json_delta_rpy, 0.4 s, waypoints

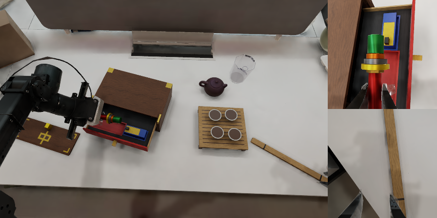R 264 -496 84, 24 39 -89, 80 -60 -5, 34. L 415 215 136, 12 -59 -80, -96 15 -25, 16. Camera 154 -3 750, 44 2 -90, 5 -100 0

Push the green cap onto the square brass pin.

{"right": {"position": {"x": -5.8, "y": -42.8, "z": -13.1}, "rotation": {"roll": -1.0, "pitch": -0.8, "yaw": 3.9}}, "left": {"position": {"x": 5.2, "y": 8.1, "z": -15.3}, "rotation": {"roll": 4.8, "pitch": 0.4, "yaw": -1.7}, "grip": 0.00}}
